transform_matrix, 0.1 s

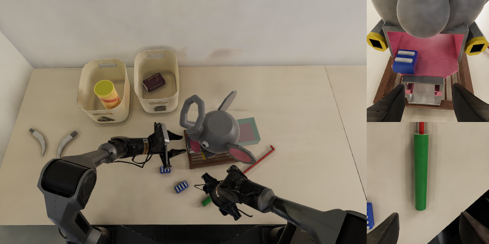R 120 -89 90, -3 10 -99, -79 -61 -3, 57. L 307 29 108, 22 -85 -48, -97 -24 -1, 46. Camera 21 8 915, 42 1 -91, 0 -100 -1
right matrix: 0.610 -0.791 -0.031 0.120 -0.786 -0.610 0.095 -0.089 -0.094 -0.034 -0.995 0.090; gripper: 0.057
left matrix: 0.107 -0.970 0.218 0.307 -0.472 -0.243 -0.847 0.029 0.875 -0.013 -0.484 0.108; gripper: 0.046

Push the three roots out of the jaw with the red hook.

right matrix: 0.590 -0.806 -0.046 0.120 -0.802 -0.592 0.079 -0.082 -0.091 -0.010 -0.996 0.078; gripper: 0.056
left matrix: 0.082 -0.982 0.170 0.322 -0.448 -0.189 -0.874 0.030 0.890 -0.005 -0.455 0.114
